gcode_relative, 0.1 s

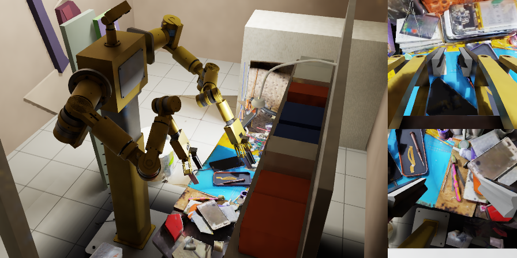R 425 -206 128, 43 7 -90, 17 -99 0, 87. L 599 37 60, 51 -10 -86, -20 -98 -1, 25. Camera 860 -1475 1290, -28 78 -56, 94 34 0

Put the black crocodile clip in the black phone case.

T1 G91 G1 X0.0 Y0.0 Z0.0 A0.0 B0.0 C0.0 S88.0
T2 G91 G1 X3.6 Y8.1 Z-3.9 A-0.4 B-1.1 C4.7 S25.5
